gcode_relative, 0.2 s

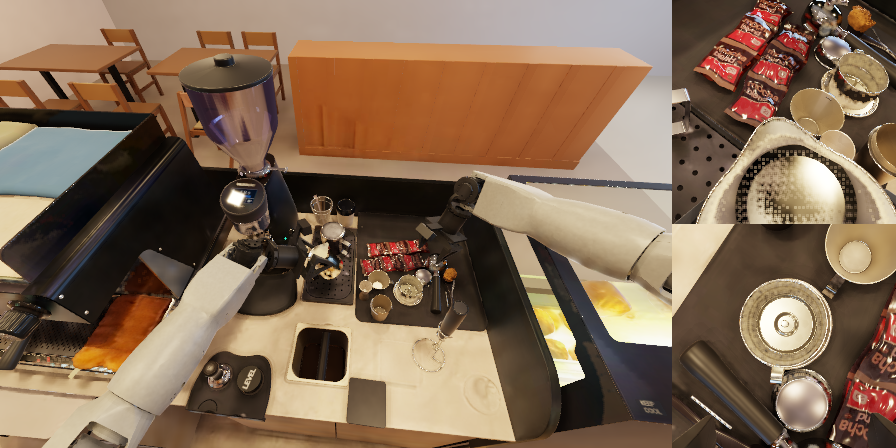R 617 -206 180, -24 32 -92, 87 50 -5, 65. L 594 101 190, 30 -82 -49, -84 -47 27, 69. Base. Camera 157 62 822, 67 0 -75, 0 -100 0

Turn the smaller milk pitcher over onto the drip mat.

T1 G91 G1 X9.3 Y-16.1 Z-19.4 A-4.1 B-4.5 C4.7 S66.0
T2 G91 G1 X7.6 Y2.6 Z-17.4 A7.8 B-0.2 C-1.7 S56.3
